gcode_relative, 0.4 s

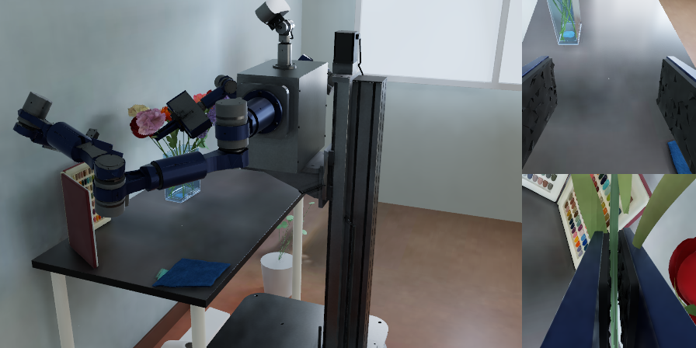R 527 -51 295, 61 63 -49, 78 -34 53, 3. L 456 310 345, -9 -88 -46, -100 9 1, 51. Base. Camera -492 1564 844, 35 -87 -34, -93 -37 0

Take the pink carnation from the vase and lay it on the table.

T1 G91 G1 X-3.4 Y13.4 Z13.5 A0.1 B-0.3 C0.1 S1.3
T2 G91 G1 X0.0 Y0.0 Z0.0 A0.0 B0.0 C0.0 S51.8
